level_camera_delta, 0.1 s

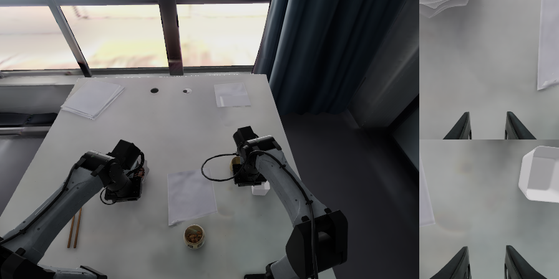R 126 695 368, -1 99 13, 100 0 8, 28. L -257 692 313, 0 99 13, 100 -1 8, 27. Camera 857, 0 78 63, 100 0 0

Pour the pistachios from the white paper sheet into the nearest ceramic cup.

R504494498503499499501 L494497498503500502501
